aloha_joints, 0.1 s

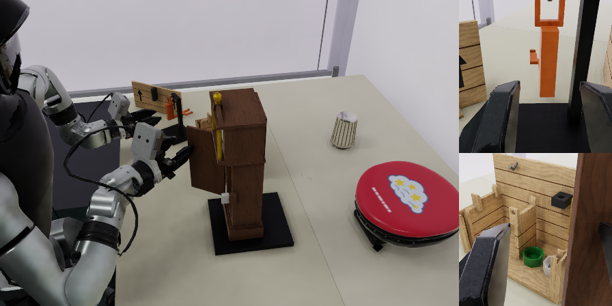R joints -39 -24 53 -26 41 20 -30, 284 96 170, 71 71 -1, 71 -71 0, 44. L joints 1 71 -62 9 -56 -70 49, 224 349 80, 93 38 0, 38 -93 0, 31. Camera 280 -577 679, 12 77 -63, 99 -16 -1
[0.017, 1.235, -1.084, 0.156, -0.983, -1.228, 0.859, 0.38, -0.687, -0.425, 0.919, -0.450, 0.715, 0.354, -0.517, 0.54]

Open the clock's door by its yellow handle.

[0.017, 1.235, -1.084, 0.156, -0.983, -1.228, 0.859, 0.39, -0.692, -0.424, 0.912, -0.447, 0.719, 0.352, -0.515, 0.54]
